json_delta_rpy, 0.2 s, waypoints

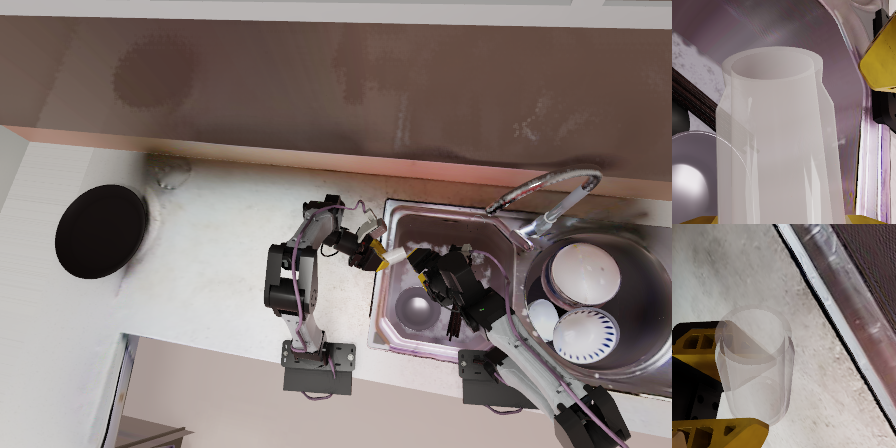R 219 -27 332, 46 60 -65, -53 -40 -75, 64. L 247 58 297, -28 -85 -44, -71 -13 70, 37. Camera 2 -2 1373, 30 17 -94, 6 -99 -16

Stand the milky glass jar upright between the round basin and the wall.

{"right": {"position": {"x": 3.6, "y": 3.1, "z": 9.4}, "rotation": {"roll": 1.4, "pitch": -2.4, "yaw": 0.0}, "grip": 0.69}, "left": {"position": {"x": -9.3, "y": -5.0, "z": 0.5}, "rotation": {"roll": -3.0, "pitch": 5.1, "yaw": 1.0}, "grip": 0.32}}
